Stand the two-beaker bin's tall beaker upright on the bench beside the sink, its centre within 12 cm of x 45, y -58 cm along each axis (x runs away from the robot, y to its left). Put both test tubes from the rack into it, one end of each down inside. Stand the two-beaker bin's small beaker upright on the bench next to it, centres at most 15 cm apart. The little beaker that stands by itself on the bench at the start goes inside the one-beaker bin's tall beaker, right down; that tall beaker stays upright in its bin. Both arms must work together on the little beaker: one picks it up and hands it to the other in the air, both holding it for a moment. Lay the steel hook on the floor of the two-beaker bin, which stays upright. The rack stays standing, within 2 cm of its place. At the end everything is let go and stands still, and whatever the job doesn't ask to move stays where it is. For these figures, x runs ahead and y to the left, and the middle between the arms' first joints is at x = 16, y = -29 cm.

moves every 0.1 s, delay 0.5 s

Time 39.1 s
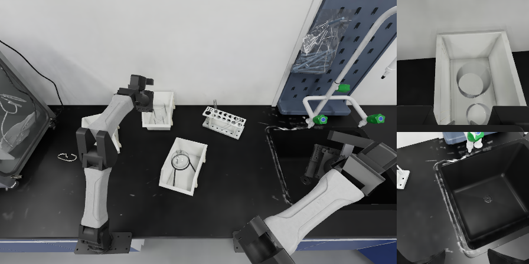C551 R594645323525571566594500465062 L433677426506575566600500491022

hold
L502508503
L504517506
L504517505
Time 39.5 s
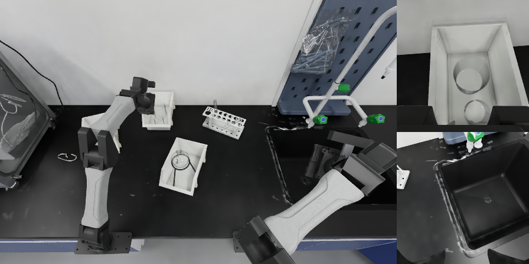C551 R594645323525571566594500465062 L434679425506576564600500490022

L504520506
L503519505
L503516506
L502513506
L502511506
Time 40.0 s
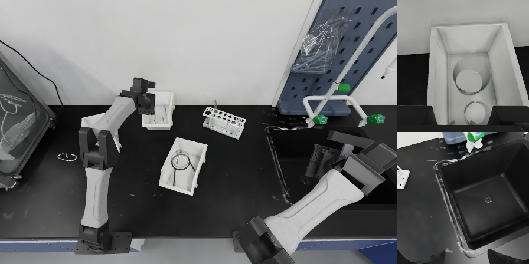C551 R594645323525571566594500465062 L434682426506576565600500491022

L502511505
L502510504
L501511504
L501512503
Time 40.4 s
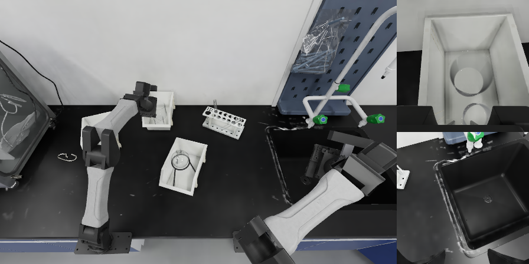C551 R594645323525571566594500465062 L435687427507576564600499491022

L501510502
L501508501
L501504501
L500503501
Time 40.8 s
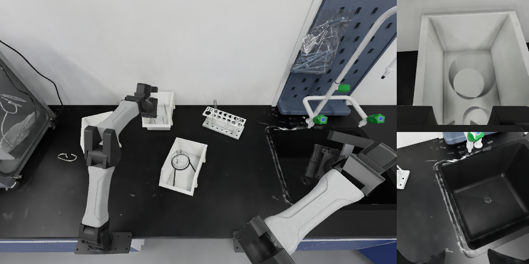C551 R594645323525571566594500465062 L435690428507576565600499491022

L500503501
L501503500
L500503500
L500504500
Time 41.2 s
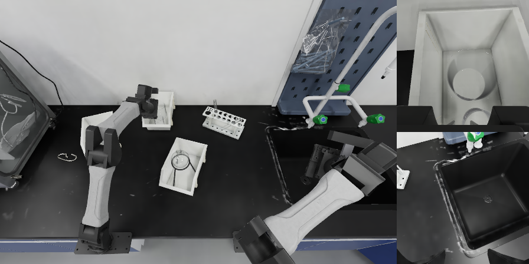C551 R594645323525571566594500465062 L435691429507576565600499491022

L501504500
L500503500
L500503500
L500503500
L500503500
L500503500
L500503500
L501502500
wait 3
L501500500500500500478
L500500500500500500478
L500500500500500500491
